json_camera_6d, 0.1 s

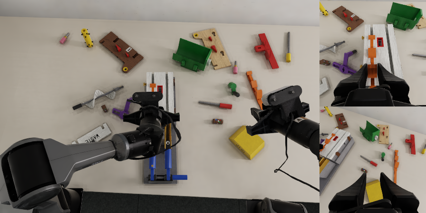R 269 9 666, -25 -29 92, 93 -34 14, 27. L -23 8 784, 0 -32 95, 100 -1 0, 20. Camera 840, -1 -38 -93
{"right": {"position": [0.269, 0.009, 0.666], "rotation": [-0.274, -0.893, -0.358, 0.929, -0.341, 0.141], "gripper": 0.027}, "left": {"position": [-0.023, 0.008, 0.784], "rotation": [-0.007, -0.949, -0.317, 1.000, -0.006, -0.004], "gripper": 0.020}}

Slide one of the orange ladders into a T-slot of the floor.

{"right": {"position": [0.269, 0.009, 0.666], "rotation": [-0.272, -0.893, -0.359, 0.930, -0.340, 0.142], "gripper": 0.028}, "left": {"position": [-0.023, 0.011, 0.784], "rotation": [-0.015, -0.951, -0.308, 1.000, -0.015, 0.000], "gripper": 0.017}}
